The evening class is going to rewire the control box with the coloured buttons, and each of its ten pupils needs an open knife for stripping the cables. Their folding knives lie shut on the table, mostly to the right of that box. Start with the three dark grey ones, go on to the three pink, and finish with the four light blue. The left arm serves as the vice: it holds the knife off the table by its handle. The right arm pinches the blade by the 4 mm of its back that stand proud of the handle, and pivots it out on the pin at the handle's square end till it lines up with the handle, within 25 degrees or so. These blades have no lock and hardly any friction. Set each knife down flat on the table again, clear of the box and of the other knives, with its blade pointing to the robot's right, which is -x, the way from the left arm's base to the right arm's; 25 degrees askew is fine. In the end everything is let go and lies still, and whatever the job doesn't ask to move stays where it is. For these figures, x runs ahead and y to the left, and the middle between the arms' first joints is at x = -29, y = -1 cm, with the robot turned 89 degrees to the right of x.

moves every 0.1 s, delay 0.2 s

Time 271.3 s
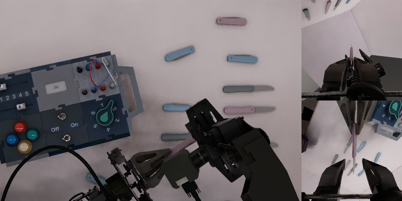C582 R543659246499600501446498584046 L530663237584501555453450573008

R488503495499500499500 L502498500528500516493
R492506496498500499500 L502498499525500514493
R494507497497500498500 L502498500521500511493
R496505498 L501498500515500508493
R497506499 L501498500519500510493
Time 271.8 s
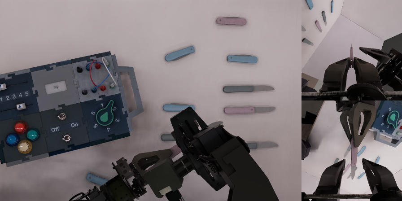C582 R536660243499600500446500584046 L530663237583501555474413541008

R497506501498500499500 L501498500525501514493
R498508500 L502498499530501517493
R498507499 L501498499523501513493
R498503500 L501499501512500506493
R499502501 L500499501503500501493
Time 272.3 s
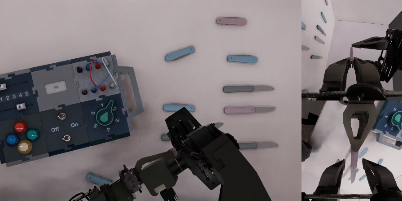C582 R535663242501600496446504584046 L530663237584500554495400507008

hold
hold
L501498500
L501498500
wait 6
R500500497501501501488
R499500496503503502488
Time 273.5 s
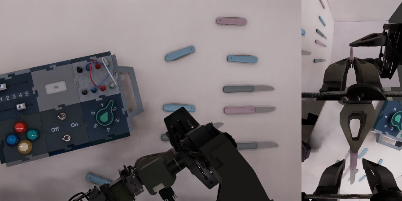C582 R535663242501600496446504584046 L530663237584499554499400500008

R499498498503502502460
R499497499503501502465
R499497499502500501479
R499497499501500501482
R499497500501500501482
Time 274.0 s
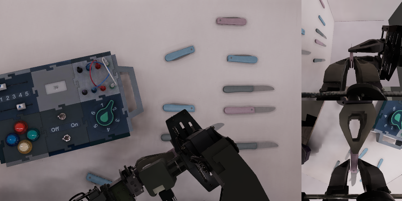C582 R535664241500600498448501586020 L530663237584499554499400501008

R499497500501500501482
R499497500 L500500501500499500523
R499497500 L500500501500499500523
R499497499 L500500501500500500517
R499497500
R499497500
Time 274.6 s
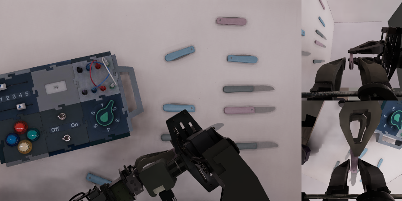C582 R535664241499600498449501586020 L530663238583499555498400501028

R499497500
R499498500
R506498506 L500500500500500500515
R513499512 L500500499500500500515
R518502520 L487502492500500500509
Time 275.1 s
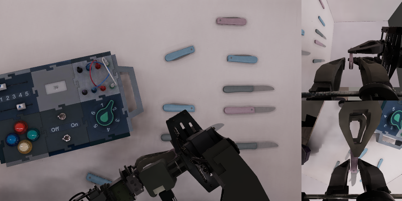C582 R535664241499600498448501586020 L530663237584499555498400501032

R518506526 L474504485
R514505528 L468507481
R511509533501504500490 L478506487
R508513538501508500490 L488504493
R507514540502510500490 L494504497
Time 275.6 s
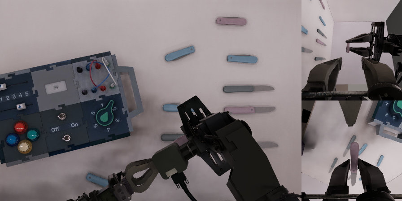C582 R541667249499600498449502586020 L524663233584498555497400500044

R505516540502511500490 L496505497
R504518540502511500490 L496505498
R502518539502511500490 L496505498
R501521537502511500490 L497505497
R500522537502511501490 L497505498
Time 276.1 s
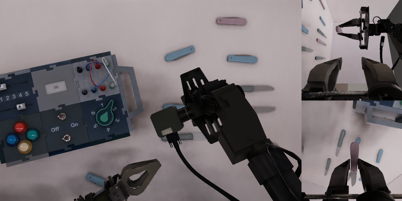C582 R543676264500600497463503593020 L522663233584497555497400500044

R500523536502511501490 L497505498
R500525533503511500490 L497505497
R499527530503511500490 L497505498
R498527528503511500490 L497505497
R499528523502512501490 L497505497
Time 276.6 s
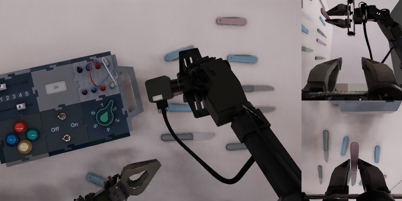C582 R542689277500600497479503598020 L522663233584497555497400500044

R501525519502511501490 L497505497
R501521516502510500490 L497505498
R500509514503507500490 L497505498
R500507510503503500490 L497505498
R500506510503501501490 L497505498
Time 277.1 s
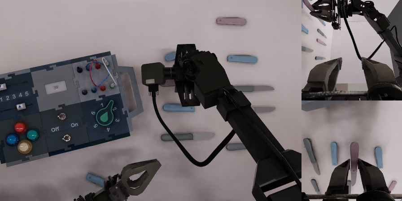C582 R541703283499600496495504600019 L522663233584497555497400500044

R500506509503500501490 L497505497
R501504509503500501490 L497505497
R501502509503500501490 L497505497
R501502508 L497505497
R501501508 L497505497
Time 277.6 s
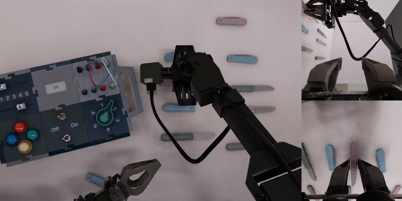C582 R541708284499600497497503600019 L522663233584497555497400500044

R501501508 L498504498
R501500508 L498503499
R500497508 L499502500
R500495509 L500502499
R501495508 L499502500
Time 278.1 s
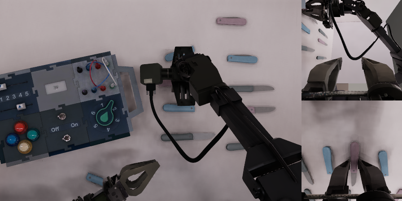C582 R541711284499600497497503600020 L521663232584498555498400500044

R501496507 L500502499
R501495507 L500502499
R501495507 L499502500
R501495507 L499502499
R501495507 L500502499
R501495507 L500502499
R501495507 L500502499
R501495507 L499503500
R501495506 L500502499
R500496503 L499502500
R499496503 L500502499
R500496503 L500502500
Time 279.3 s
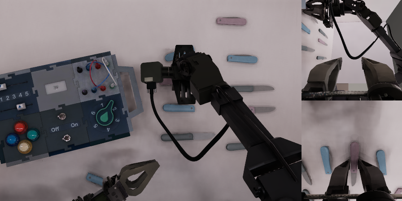C582 R541711285499600498497502600020 L521663232584498555498400500044

R500496503 L500502499
R499496503 L499503499
R499496503 L499502499
R499496502 L500502499
R499496502 L500502499
R500497502
R500496502 L499503500
R500496502 L500502499
R499496502 L500502499
R499497502 L500502499
R500497501501500500518
R500497501501500500518 L500502500
R500497501501500500515 L500502499
R499497501 L500502499
R500497501 L500502499
R500496501
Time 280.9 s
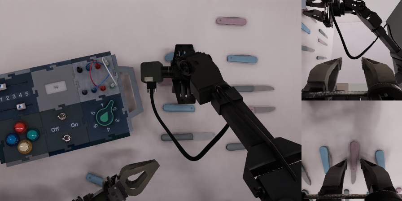C582 R541711286499600499497501600036 L521663232584498555498400500044

R499496501 L500502499
R499484500 L500502500
R500473501
R505461508501508500500 L499503500
R510457513501517500500 L500502498
R518463522502520500524 L500502499
R524470528502519500524 L500502499
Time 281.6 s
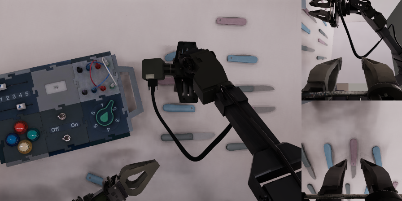C582 R542704286499600498502502600036 L521663232584498555498400500044

R525476529503517500514
R526483530502517500500 L500502499
R527491529501517500500 L500502499
R526494528500516500500
R528497529500516500500 L500502499
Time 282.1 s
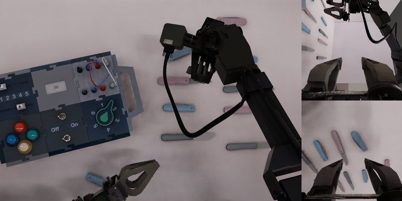C582 R552693299499600501529499596059 L521663232584498555498400500044

R528498530501517501500 L500502499
R527500530501516501500
R527501530501516501500
R527502531501517500500
R526503530501517500500 L499502500
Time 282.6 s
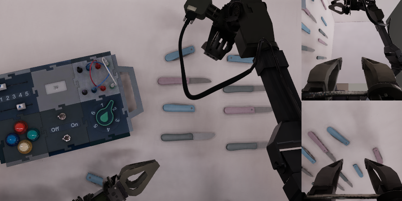C582 R565692312498600502551499586059 L521663232584498555498400500044

R526505530501518500500
R526507530501520501500 L499502500
R519505521501515501500
R516506518501516501500
R513509517502520501500
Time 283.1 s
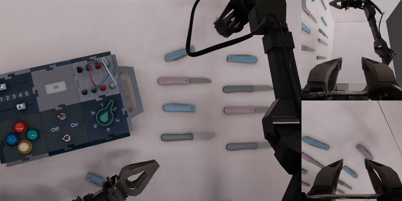C582 R576696325499600502572499569059 L521663232584498555498400500044

R508506513502535501500 L501502499
R504501507501547501500
R500496504501554501500
R499495503501555501500
R499495503501555502500
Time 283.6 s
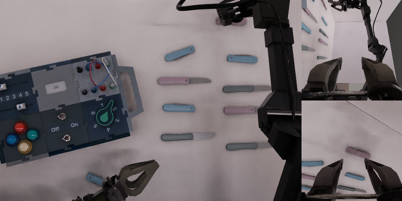C582 R581700329499600503597501524059 L521664232584499555498400500044

R499495503501554501500
R499494503502555501500
R499495502501555501500
R499496502501555501500
R499494502501554501500
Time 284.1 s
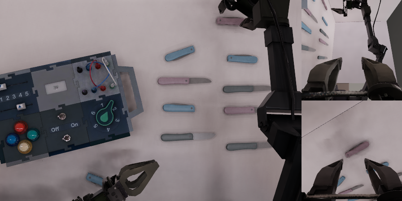C582 R582700328499600504580503440059 L521664232584499555498400501044

R499494502501554501500
R499494502501555501500
R499503503501534501500
R499509504501513500500
R500512504501503499500
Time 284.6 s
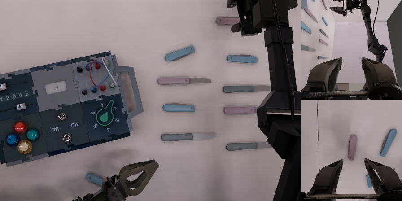C582 R582700326500600503507503400059 L521664232584499555498400500044

R500510504
R500508504
R501507503
R500505503
R500503503
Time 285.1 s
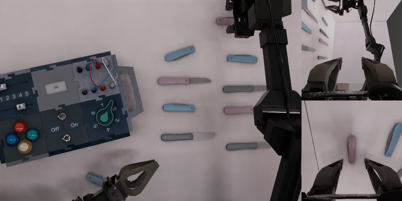C582 R581706327500600503500503400059 L521664232584499555499400500044

R501503504
R501503504
R501502503
R500499502
R501496503
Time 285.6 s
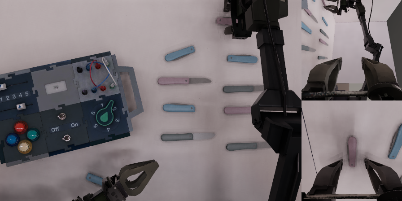C582 R581710327500600503500503400059 L521664232584499555499400500044

R501495503
R500496502
R501496502
R501496502
R501496502
R501496502
R501496501
R501495502
R501496502
R501495502
R501495502
R501495502
R501495502
R501495501
R501496501
R501495501
R501496501
R501496501
R500496501
R500496501
R500495502
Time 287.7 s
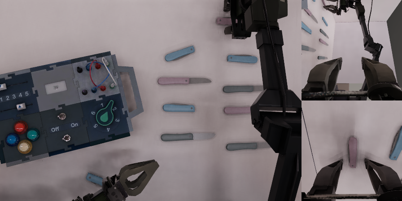C582 R582710327500600504500504400059 L521664232584499555499400500044

R500496502
R500496502
R501498503
R502500503
R503502503502500500500
R503503503
R503503501501500500460
R502501500500500500460
R501502499500500500460
R501502499500499499473
R500501499499499500480
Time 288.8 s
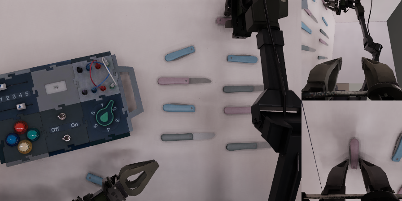C582 R582711328500600506499506400025 L521664232584499555499400500044

R501501499499500500480
R501501499500500500480
R500490499
R499480496
R495464489499491499490
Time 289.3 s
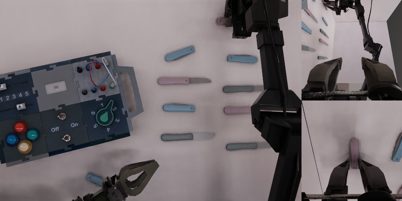C582 R582711328500600506499506400022 L521664232584499555499400500044

R491448486500482499490
R486441478502477499490
R478441470502476499490
R473446463502476499490
R470452458501475499490
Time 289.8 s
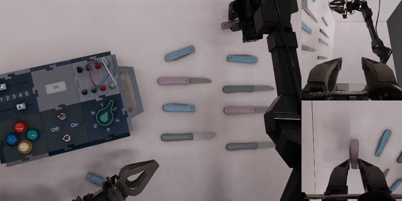C582 R581698321500600503518503402022 L521664232584499555499400500044

R473461460501478499490
R477469464501481499490
R479474466501483499490
R480476467501483499490
R479478466500483499490
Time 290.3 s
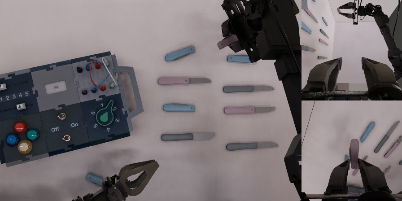C582 R572682304500600503549503413022 L521664232584499555499400500044

R479480465500483499490
R478482465500483500490
R478483465500483500490
R478484465500483500490
R478486463500483500490
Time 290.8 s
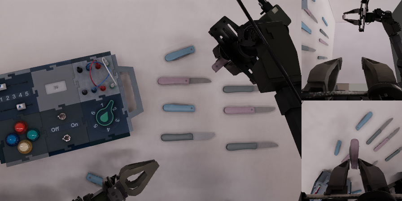C582 R565673290500600503569502427022 L521664232584499555499400500044

R478488462500483500490
R478489462500483500490
R478491463500483500490
R477492462500483500490
R478493462499483499490
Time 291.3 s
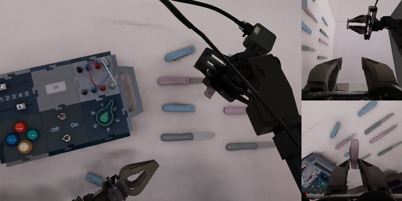C582 R557667274499600503584502446022 L521664232584499555499400500044

R478495462499483499490
R478496461499483499490
R480497462499483500490
R483499467499483500490
R486502472498485499490
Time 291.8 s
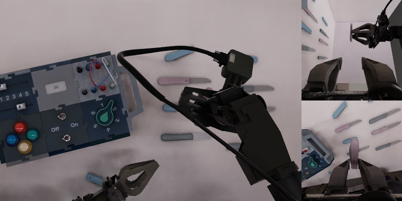C582 R548663258499600503595502468022 L521664232584499555499400500044

R488503476498487499490
R490503480498488499490
R494503487498492499490
R495504488498493499490
R495504489498492500490
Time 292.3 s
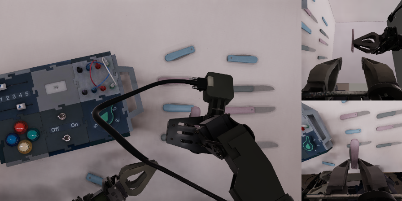C582 R543662248498600503599502487022 L521664232584499555499400500044

R494504489498491500490
R495504490498492499490
R494504489498492499490
R495504489499491499490
R496504491499493499490
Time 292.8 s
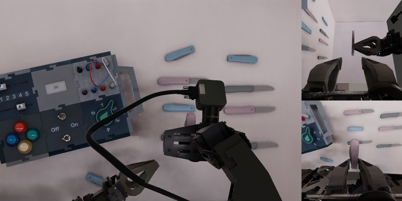C582 R541662245498600502600502497022 L521664232584499555499400500044

R497505494499476499490
R498505496498458499490
R499505497498447499490
R499504498499446499490
R499504498499446499490
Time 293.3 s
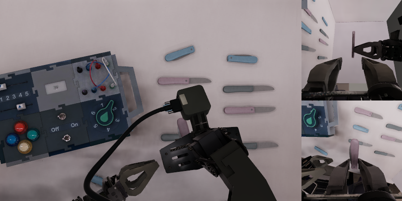C582 R540662243498600502594501535022 L521664232584499555499400500044

R500505498499446499490
R499504498499446499490
R499504498499446499490
R499505498498446499490
R499505498498446499490
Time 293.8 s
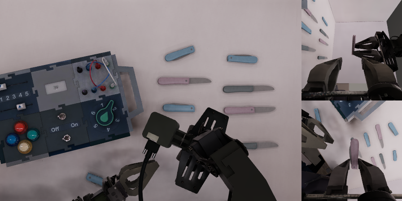C582 R538662243498600501533499594022 L521664232584499555499400500044

R499504498498447499490
R498504498498447499490
R499505498498467499490
R498505499498486500490
R498505498498496500490
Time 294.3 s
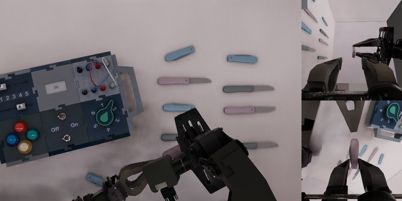C582 R537662242499600501453499588022 L521664232584499555499400500044

R498505498
R498505498
R498505498
R498505498
R498504498
R498505497
R498505498
R498505498
R499505497
R498505498
R499505497
R498504498
R498505498
R499505498
R498505497
R499505498
R498505498
R498505498
R498504498
R498504498
R499505497
R498505497
R497505499499500500490 L503498503
R497505501 L506496504
R497505501 L515495509
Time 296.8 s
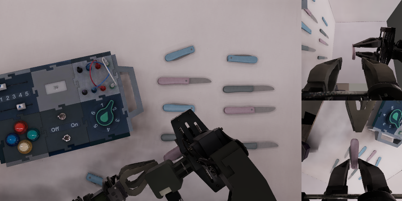C582 R537662242499600501447499585022 L521664232584499555499400501044

R498504499 L522493513
R498505499 L522494513
R497505499 L519496511
R498505499 L513499507500500500486
R498505499 L509500505500500500486
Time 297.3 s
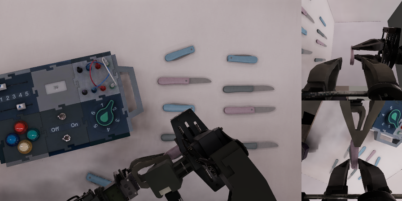C582 R537662242498600502447498585022 L528663236584499555499400500044

R498505499 L505500503500500500462
R498505499 L503499501500500500469
R498505499 L502499501500500500483
R498505499 L501499501500500500492
R498505499 L501500500500500500492
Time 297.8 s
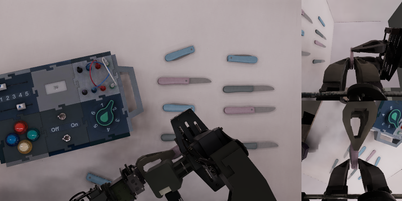C582 R537662242498600502447498585022 L530663238584499555499400500009

R498504499 L501499500500500500493
R498505499499499500520 L502499500
R498505499498499500520 L501499502
R498504499499499500516 L501499501
R498505498
R498505498
R499505497
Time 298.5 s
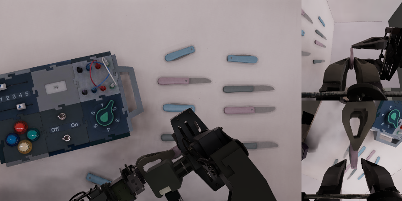C582 R537662243498600502447497585040 L530663238584499555499400500009

R498505497
R498498497499500500500 L502498501481500489493
R497490497500500501500 L501499501461500477493
R495484496502500502500 L501499500454500473493
R492482497502500502500 L500499501460500476493
R492484497502499502500 L500499500467500481493
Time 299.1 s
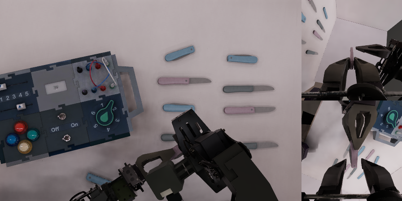C582 R537659242497600504447495585040 L530663238584500555480407530009

R493491498 L500499500481500489493
R493493499 L500499500478500487493
R493494499500500501500 L500499500472500484493
R492493498501500502500 L501499500470500483493
R494496499 L500499501480500489493
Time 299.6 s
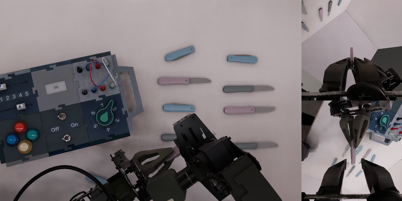C582 R535653241495600507447491584040 L531663238584501555457440567009

R495502499499500500469 L500499500472500484493
R496507500497500499469 L500498500460500476493
R496510500496500498480 L500498500470500482493
R496511500496500498500 L501497500489500492493
R496509500497500499500 L501498500
